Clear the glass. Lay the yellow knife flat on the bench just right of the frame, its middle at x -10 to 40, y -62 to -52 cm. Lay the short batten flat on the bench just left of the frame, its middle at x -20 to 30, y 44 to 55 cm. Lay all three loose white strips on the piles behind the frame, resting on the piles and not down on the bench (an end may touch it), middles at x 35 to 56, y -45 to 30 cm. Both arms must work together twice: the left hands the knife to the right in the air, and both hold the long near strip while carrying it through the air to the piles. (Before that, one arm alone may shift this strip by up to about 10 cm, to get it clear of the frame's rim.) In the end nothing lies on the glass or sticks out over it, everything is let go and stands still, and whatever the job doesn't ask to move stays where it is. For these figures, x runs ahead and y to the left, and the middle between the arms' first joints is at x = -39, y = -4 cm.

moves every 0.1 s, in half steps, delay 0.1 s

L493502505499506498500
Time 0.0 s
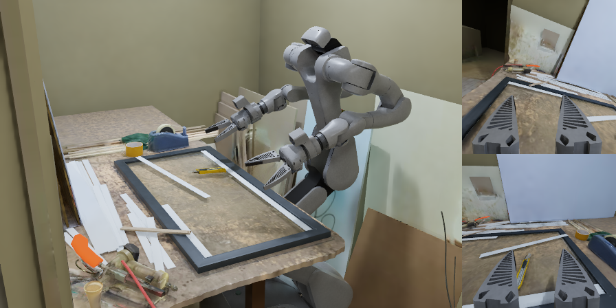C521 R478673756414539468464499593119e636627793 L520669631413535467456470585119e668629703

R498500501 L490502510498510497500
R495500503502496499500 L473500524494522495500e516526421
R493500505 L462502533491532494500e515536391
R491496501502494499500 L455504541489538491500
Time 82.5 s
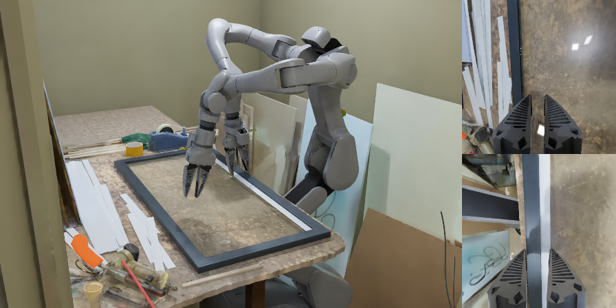C521 R510706732512599506411513455060e486576789 L470693644481598490588521543033e547569618

R511498505 L558500506509500484500e515474494
R513496505 L556500508510500486500
R513496505 L553496507508502487500
R513496505 L558500506509502484500
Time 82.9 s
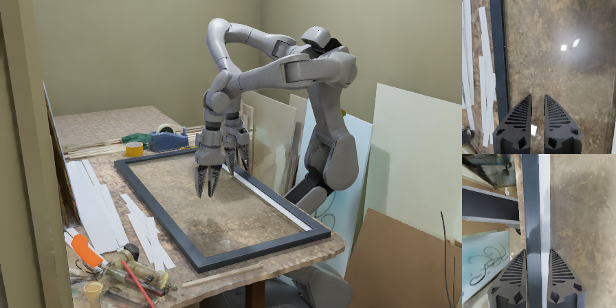C521 R510706732512599506411513456060e486576789 L482693645493600496589508544033e550566617

R512494507 L559500508509500484500
R512492507 L556500508510500486500
R513492505 L559502508509500484495
R513492505 L558502506509500484495e512484497
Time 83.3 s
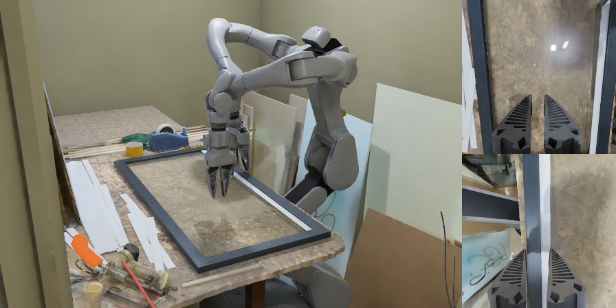C521 R510705732511599506411513455060e486575790 L495694646504600501589496545029e553564615

R513490505 L559500508509502484500e512486497
R515488507 L554496509508502487500
R515488507 L555500506508500487500
R515490507 L557502505509500484500
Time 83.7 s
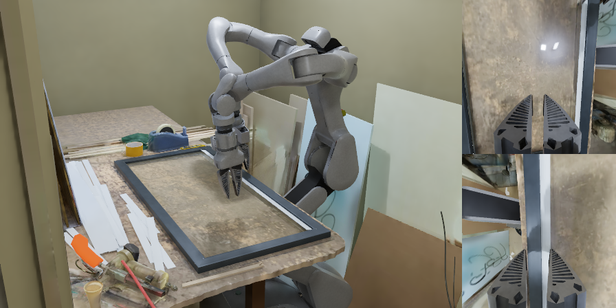C521 R512704733513599506411514456061e487574790 L505694647514599506588485544028e555563614

R505490504 L557502505509502484500
R500490500 L553502503508502487500
R502490499 L554502504508502487500
R503490501 L557502505507502485500
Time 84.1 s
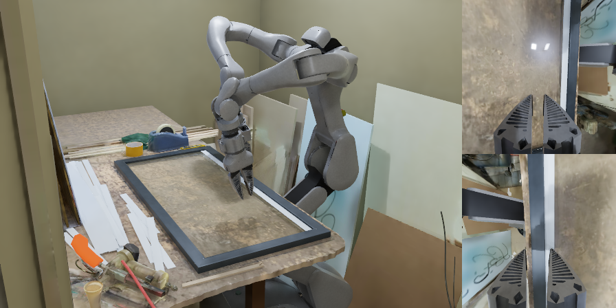C521 R513703734514599507412515456060e487573790 L519695648526596513586471543028e557563612

R501490502 L557502505507500485495
R498490501 L556502503510500486495
R500492500 L556502503508502487500
R500494500 L547502502507502488500
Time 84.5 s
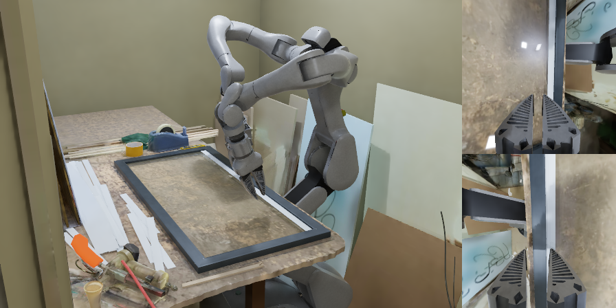C521 R514702734514599507412515456060e487573791 L529695649535592517582461541023e558564611

R500494500 L534502503506502491500
R499494498e503486501 L527502501504502492500e498492504
R499494498e503486501 L524502500503500493500e497488507
R497496499 L517498503502500496500
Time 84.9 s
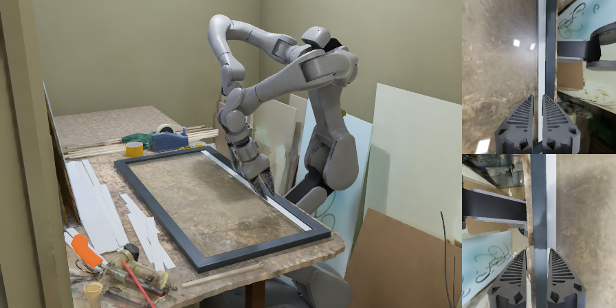C521 R514701734513599507412515456060e487572790 L537696649541589520579454540023e559564611

L514498503503502498500
L515500504
L512500504503502498500
R500498500 L510500500502500496500e492488510
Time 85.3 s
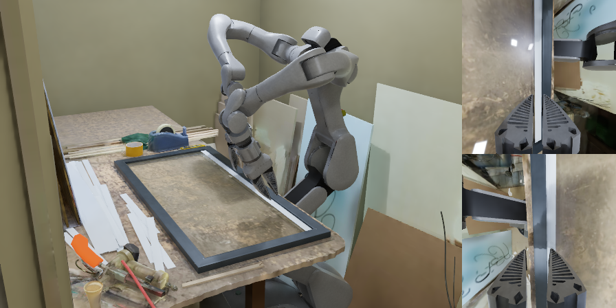C521 R514701734513599507412515456060e487571790 L539695650543588521579452539023e559563611

R501498502 L512502499e489486512
R503498501 L503498501502502499500
L504498502
L505500504
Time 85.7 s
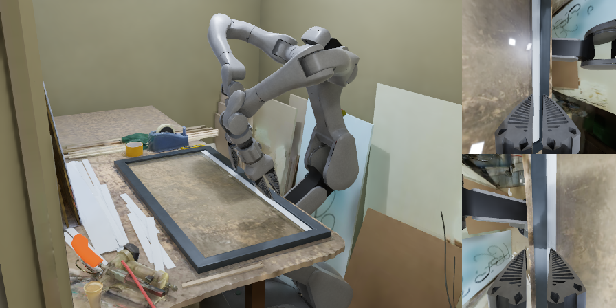C521 R514701734513599506412514456060e487571790 L541696650545587522577450539023e558562612

hold
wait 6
L504500492503506501500
L510500486504512502500
L517500471508522504500
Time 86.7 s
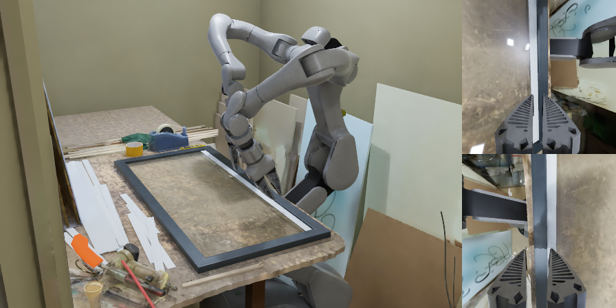C521 R514701734513599506412514456060e487571790 L543696648546586521580450533023e560561611

L522500461512532507500
L524500457513536508500e522478497
L524498457513538508500e520474501
L514494454512540511506
